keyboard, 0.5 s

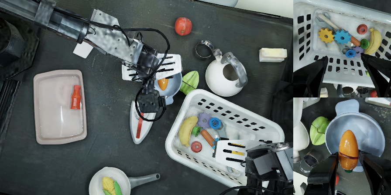R 51 671 177, 34 94 2, -94 34 -4, 33. L 223 607 -32, 0 100 0, -98 0 17, 59. Camera 753, 1 99 16, 100 -1 0

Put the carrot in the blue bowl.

R> d4 f22 s2 x4
